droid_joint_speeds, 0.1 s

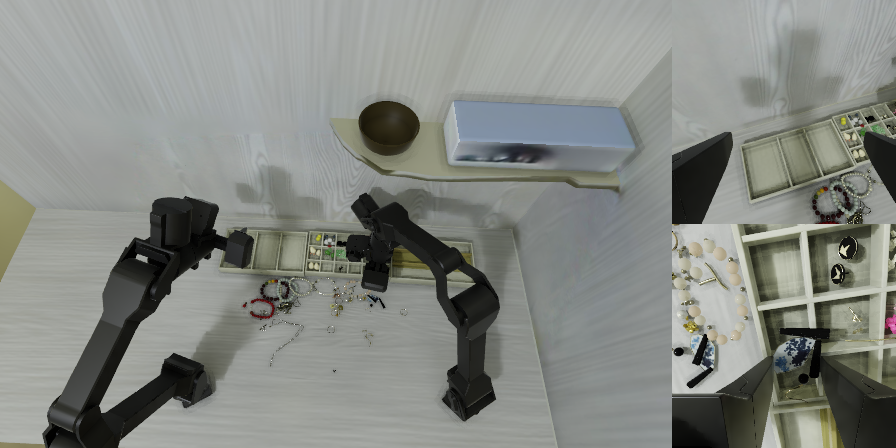R joints -15 116 85 -61 0 -48, 314 -117 40, -2 -2 -100, 98 -18 -2, 31. L joints 42 57 68 -49 0 1, 281 226 295, 75 -23 -62, -30 -95 -1, 86. Camera -91 -5 986, 49 0 -87, 4 -100 2

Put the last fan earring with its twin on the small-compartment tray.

[0.00, 0.00, 0.00, 0.00, 0.00, 0.00, 0.49, 0.00, 0.00, 0.00, 0.00, 0.00, 0.00, 0.00]
